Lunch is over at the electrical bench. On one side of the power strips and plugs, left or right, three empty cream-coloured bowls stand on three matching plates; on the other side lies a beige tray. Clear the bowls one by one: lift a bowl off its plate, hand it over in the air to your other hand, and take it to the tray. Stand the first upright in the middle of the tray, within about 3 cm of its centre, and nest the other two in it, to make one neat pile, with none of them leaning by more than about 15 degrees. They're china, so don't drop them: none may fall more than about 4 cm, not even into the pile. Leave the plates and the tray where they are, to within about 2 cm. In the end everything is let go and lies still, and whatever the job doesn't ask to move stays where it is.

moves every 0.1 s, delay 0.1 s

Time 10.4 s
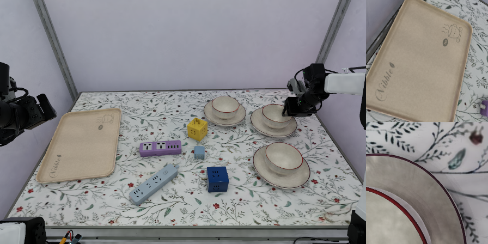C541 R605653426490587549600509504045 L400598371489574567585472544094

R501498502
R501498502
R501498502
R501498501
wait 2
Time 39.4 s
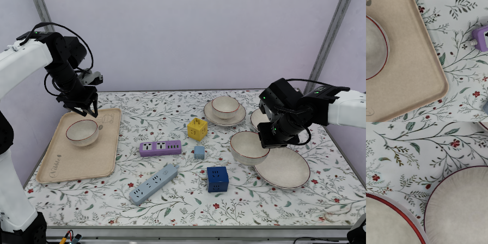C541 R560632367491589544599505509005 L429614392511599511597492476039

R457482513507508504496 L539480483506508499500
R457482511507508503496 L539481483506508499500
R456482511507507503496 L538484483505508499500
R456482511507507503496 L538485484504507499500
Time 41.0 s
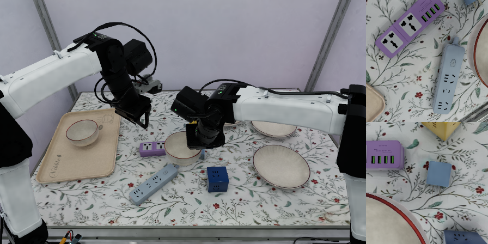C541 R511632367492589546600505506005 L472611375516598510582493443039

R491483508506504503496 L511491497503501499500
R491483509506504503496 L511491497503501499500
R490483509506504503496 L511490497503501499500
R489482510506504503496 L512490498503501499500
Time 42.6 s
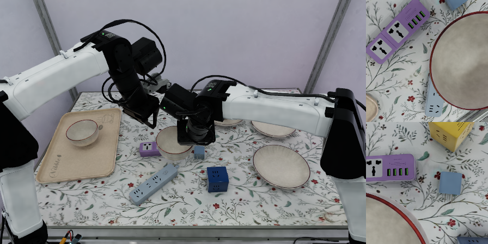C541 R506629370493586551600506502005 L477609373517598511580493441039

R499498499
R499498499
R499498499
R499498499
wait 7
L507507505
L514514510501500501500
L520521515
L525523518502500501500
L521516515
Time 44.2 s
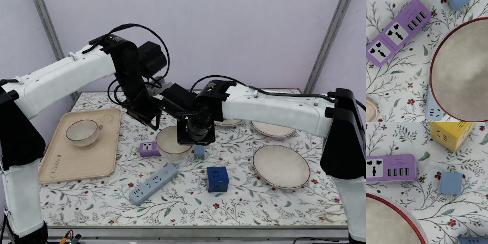C541 R506629370493586551600507502005 L480615376514599510580495441039

L516513512504500499500
L511512509504500498500
L509513507503500498500
L507517505
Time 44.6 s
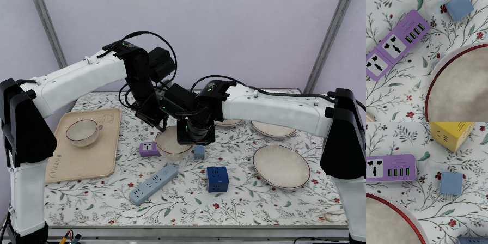C541 R506629370493586551600507502005 L483618378514598512580496440039

L506516503
L505516503
L505516502
L504516502
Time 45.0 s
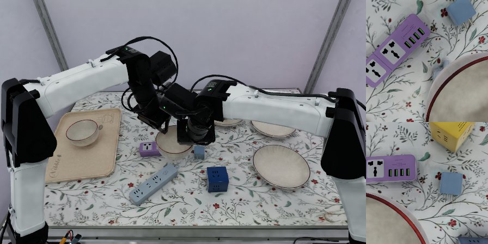C541 R506628370493586551600507502005 L484621379515598512580496440039

L505515501
L504514501
L504512500
L503510500
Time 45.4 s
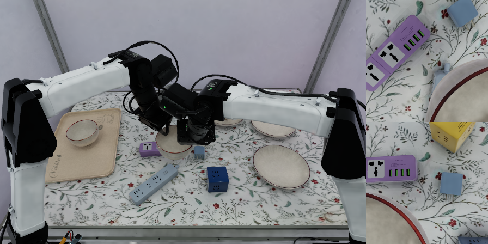C541 R506628370493586551600507502005 L485623380515598513580495440039

L503509500
L502509499
L502509499
L501509499
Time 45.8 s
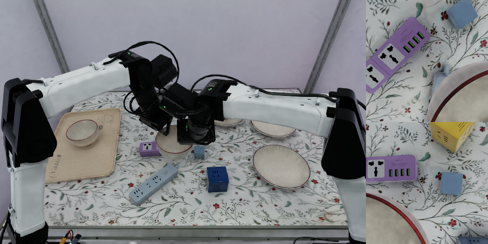C541 R506628370493586551600507502005 L485623380515598513580495440039

L501508499
L501506499
L501503500
hold
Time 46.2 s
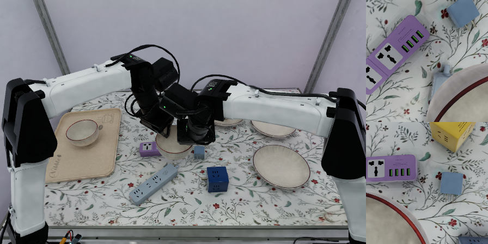C541 R506628369492586551600507502005 L485625380515598513580496440039

hold
hold
L500500500500500500461
L499500500500500500461
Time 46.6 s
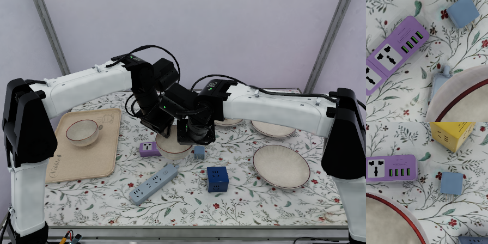C541 R506628369492586551600507502005 L485625380515598513580496440023

L499500500500500500477
hold
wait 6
R500501500500500500540
R500500500500500500540
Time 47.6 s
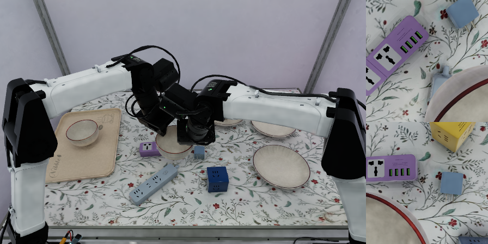C541 R505628370492586551600508502012 L485626380515598513580496440004

R500501500499500499532
R502503499 L503495500
R502504499 L503495500
R502504499 L503495500
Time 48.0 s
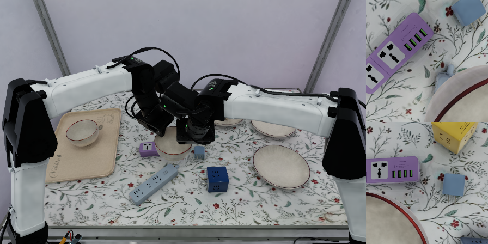C541 R505627370491585551600509502044 L484627380513598513580497441004

R502503499 L503495500
R501503500 L503495500
R501504500 L503495500
R501495497 L503495500
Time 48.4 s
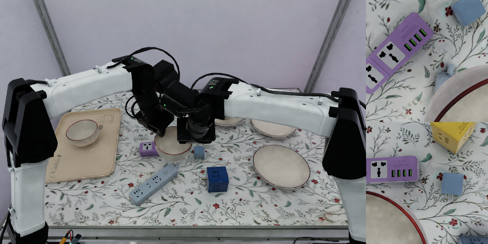C541 R505626369491586551600509502044 L485626380513598513580497441004

R502486494 L503496500
R503473492 L502497500
R505467491 L501498500
R514472498500501498500 L489499503500497500496
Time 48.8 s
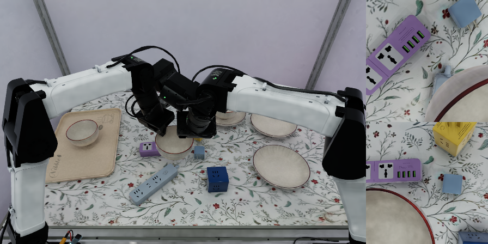C541 R505617368489585552599511503044 L485626380514598513580496440004

R523480507499501496500 L478500507500495500496
R530494519499502495500 L466501510500492500496
R534495529501502496500 L455501512500490500496
R534495537502502499500 L451497514502489499496
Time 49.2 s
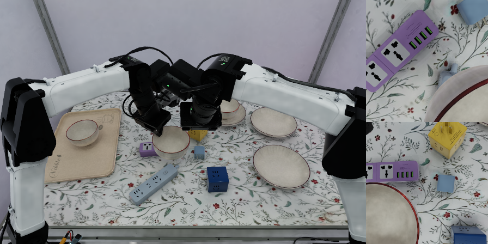C541 R509613370492586551600508502044 L480627381513599511583496444004

R534497537503501500500 L454493514503490498496
R529500535504499501500 L457493513504490497496
R526502535505499502500 L458496513503490498496
R523506535505498503500 L457498512503490498496
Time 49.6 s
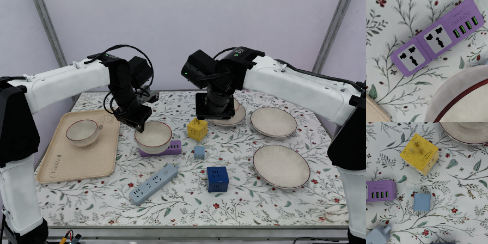C541 R521615382497586551600505498044 L464627387511599513589496456004

R521508536506499503500 L457499513503490498496
R521510536506499503500 L456499512503490498496
R520510536506499503500 L457498512503491499496
R520510536507499504500 L457498512503491499496
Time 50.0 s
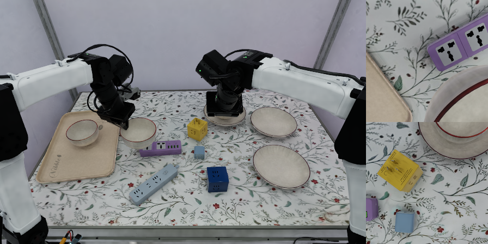C541 R529621391498585552600504497044 L450627391510598514594496466004

R521509536507499504500 L457499511502491499496
R521509537507499504500 L457500510502491499496
R520508537508499504500 L457500510502490499496
R520509537508499504500 L457500510502490499496
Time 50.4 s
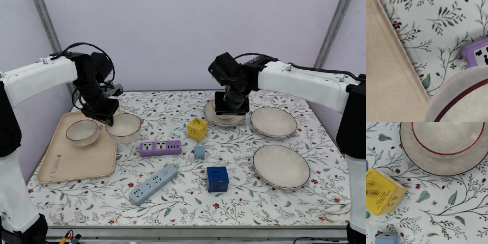C541 R537626401498584554600505495044 L436627396508598515597495477004

R521513537507498503500 L457500510502491499496
R521514537506498502500 L457500510502491499496
R521517538506499502500 L457500510502491499496
R521523538505499501500 L459501511502491499496
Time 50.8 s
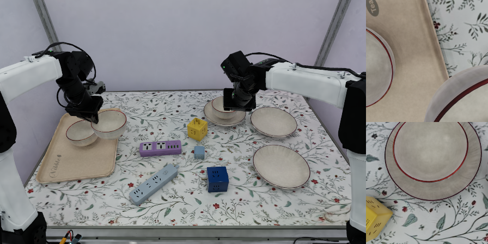C541 R545628411497581559599508494044 L422627400507598517599495488004

R521531537504499500500 L459502513502491499496
R521535536 L459502515502491499496
R522533535503499500500 L459503517502490499496
R517526530503499500500 L459506518501491500496
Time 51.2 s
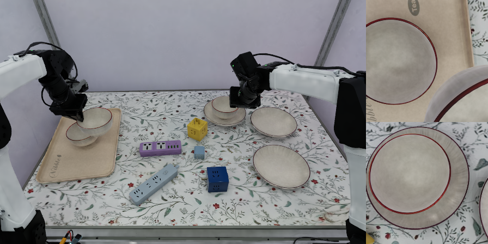C541 R552635421498580560599508493044 L408627403505598518600495499004

R512520523503499500500 L463507516501491500496
R506515516502498500500 L472507513501494500496
R501511511502498501500 L477507510501495499496
R500508509 L481506509501496499496
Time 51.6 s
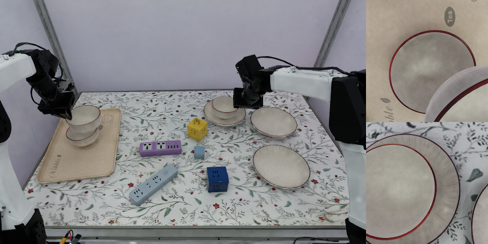C541 R555639425498580560599508493044 L398629406504598518600495508004

R501507508 L482506510501496499496
R502507508 L483505509501496500496
R502507507 L486505508501497500496
R502507507 L490504507
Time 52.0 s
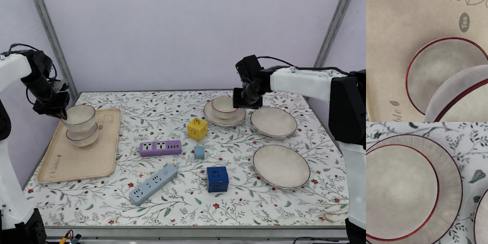C541 R554638426497579561599509494044 L393630408504598518599494512004

R502508506 L490504507
R502508503 L490505506501498500496
R501507500 L489506506
R501505498 L489506506
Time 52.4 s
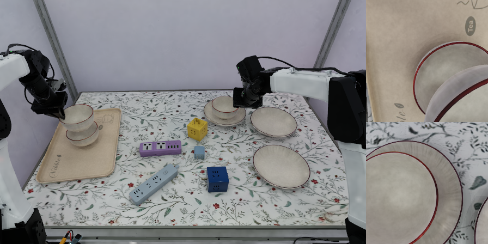C541 R555640428496578562599509494044 L391630409503598518599494513004

R500502498 L492505506
L494504506
L496503505
L497502505
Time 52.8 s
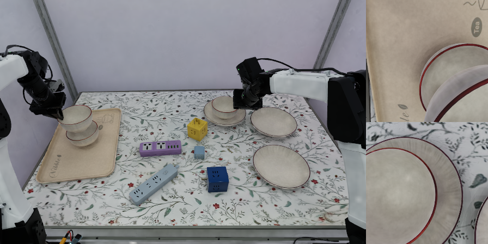C541 R555641427496579562599509494044 L389631409503598518599494513004

L497503505
L497503505
L497503504
L498502503
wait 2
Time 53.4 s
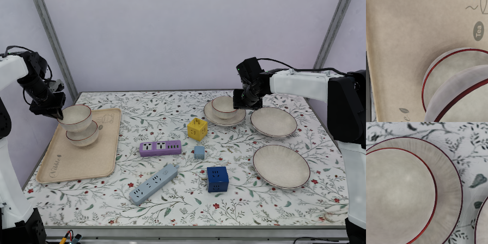C541 R555641427496579562599509494044 L389631410503598519599494514004

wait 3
L501503499
L501506499
L501508499
L502511498
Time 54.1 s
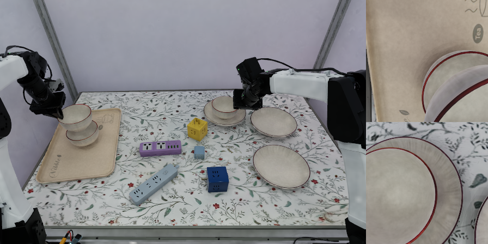C541 R555641427496579562599509494044 L389631411503598520599494514004

L502515496
L503516495
L503517494
L503516495
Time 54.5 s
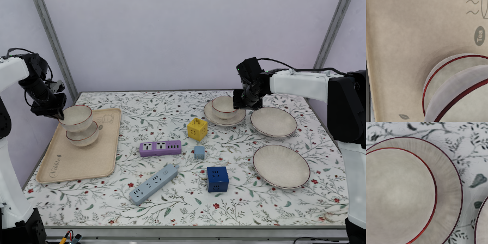C541 R555641427496579562599509494044 L388633411503598521599494514004

L503516495
L503516495
L502515496
L503516495
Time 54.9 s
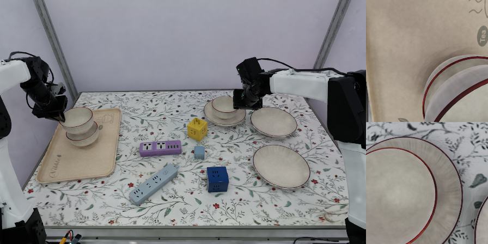C541 R555641427496579562599509494044 L388636411503598521599494514004

L503516495
L503518495
L503517495
L503518495
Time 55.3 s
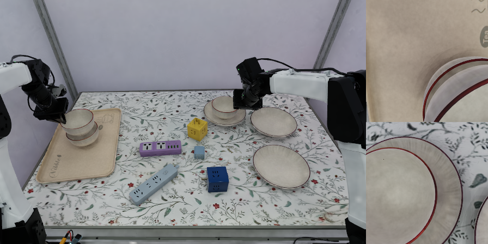C541 R555641427497579562599509494044 L388638412503598522599494514004

L503518495
L503518494
L503518494
L503518494
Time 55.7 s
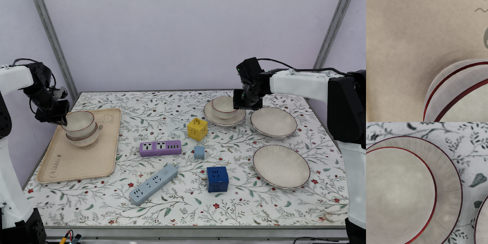C541 R555641427497579562599509494044 L388641412503598522599494514004

L503517494
L502518495
L502519495
L501518495
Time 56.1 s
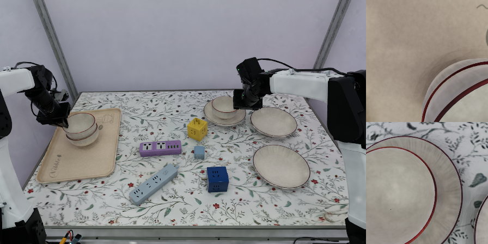C541 R555641427497579562599509494044 L389643411504598521599493513004

L501519495
L501519495
L500500500500500500496
L500500500
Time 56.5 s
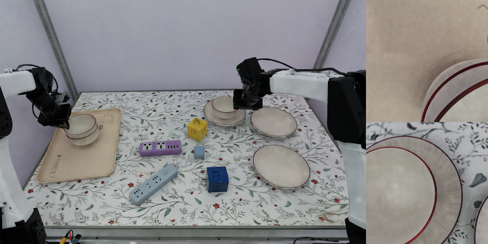C541 R555641427497579562599509494044 L389644412504597522599493513004

hold
hold
R502502509 L500500499499500500526
R504506518 L500500499499500500526
R505510527 L500501499499500500523
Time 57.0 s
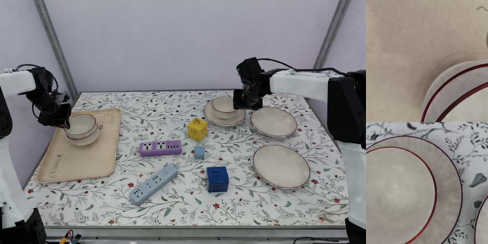C541 R555641427497579562599509494044 L389643413505597523599492513028

R506514535 L499504496
R504523532 L499496492498500501511
R501530526 L498487490498500501510
R498529520498498499500 L497476487498500501507
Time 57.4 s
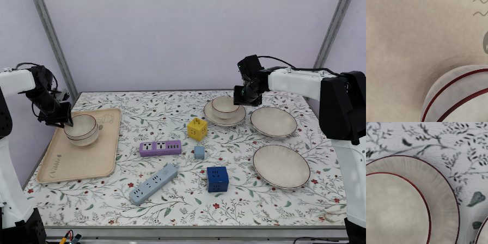C541 R557644436497578562599509492044 L389643412505597523599492513039

R496525518 L497467487
R498517516 L496467489
R499512515 L497467488
R499509515 L498470488
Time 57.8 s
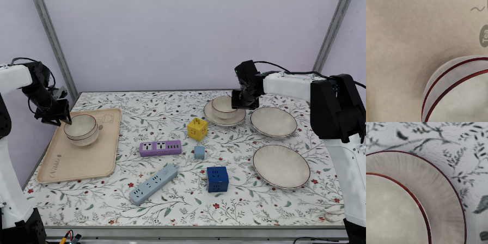C541 R556649438498579561599508493044 L389638411505598521599492513040

R499508515 L498472488
R499509514 L498473489
R499510512 L497475490
R499509511 L497476490
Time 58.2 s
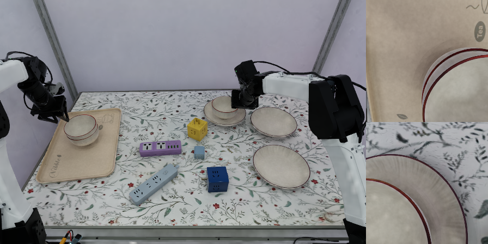C541 R556650439498579561599508493044 L389633410505598521599492513040

R499508511 L498477491
R499507511 L498477491
R499507511 L498477492
R499507511 L498480492
